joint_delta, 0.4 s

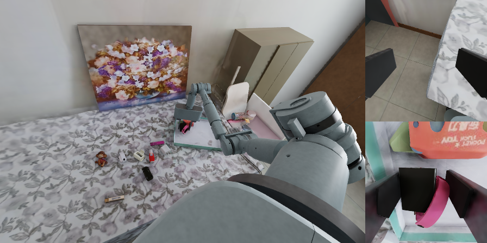R joints 132 -64 -68 -56 9 94 17, 491 -656 29, 0 0 -100, -76 -65 0, 58. L joints -85 -89 105 -118 14 60 -15, 526 399 109, 69 0 -73, 0 -100 0, 88. Base. Head -48 52. Camera 106 -43 862, 37 -56 -74, -72 -67 15

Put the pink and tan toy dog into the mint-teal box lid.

R504500499509500498494515 L500500500500500500500499 B500500500 E500500
